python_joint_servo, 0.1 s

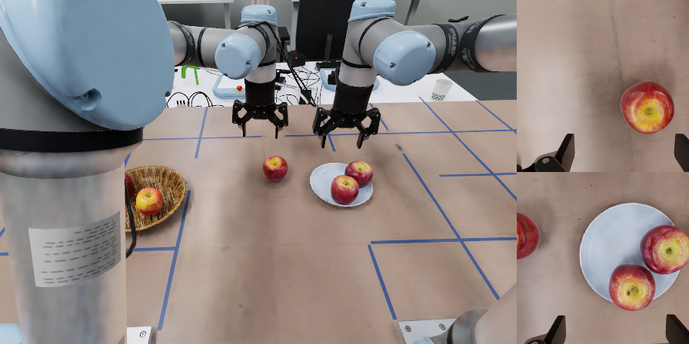R joints 97 -85 108 -113 -91 11, 475 -179 186, -1 0 -100, -7 -100 0, 88. L joints -110 -116 -84 -69 90 -12, 570 21 157, 1 -1 -100, -15 -99 1, 88. Camera -90 43 625, 74 -2 -68, -3 -100 -1
right.servo_j([1.693, -1.490, 1.882, -1.973, -1.586, 0.201])
right.gripper.move(0.088)
left.servo_j([-1.928, -2.018, -1.468, -1.209, 1.567, -0.209])
left.gripper.move(0.088)

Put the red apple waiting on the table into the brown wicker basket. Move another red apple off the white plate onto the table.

left.servo_j([-2.000, -2.121, -1.460, -1.130, 1.570, -0.263])
